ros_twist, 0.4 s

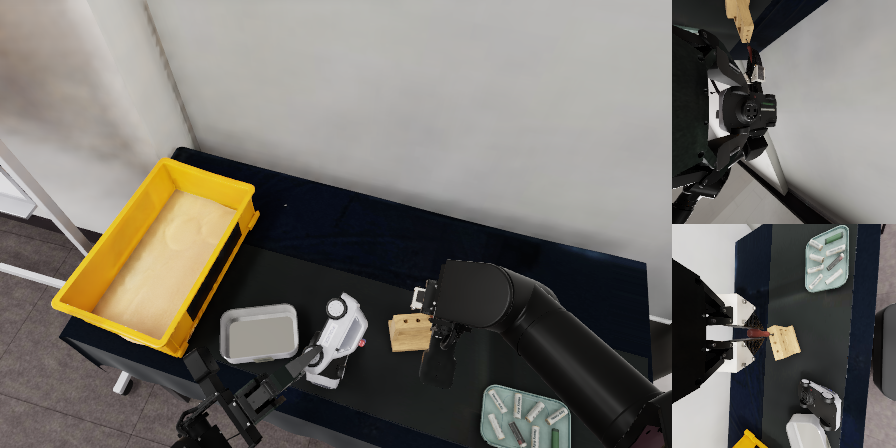R 606 -55 144, 38 1 -93, -5 100 -1, 21. L 409 109 320, 76 -57 31, -39 -1 92, 76. Camera 179 20 1058, 51 17 -84, 31 -95 0

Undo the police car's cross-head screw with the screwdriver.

right_twist: {linear: {x: 0.001, y: 0.001, z: 0.043}, angular: {x: 0.00, y: 0.00, z: 0.00}}
right_gripper: {position: 0.000}
left_twist: {linear: {x: 0.000, y: 0.000, z: 0.000}, angular: {x: 0.00, y: 0.00, z: 0.00}}
left_gripper: {position: 0.036}
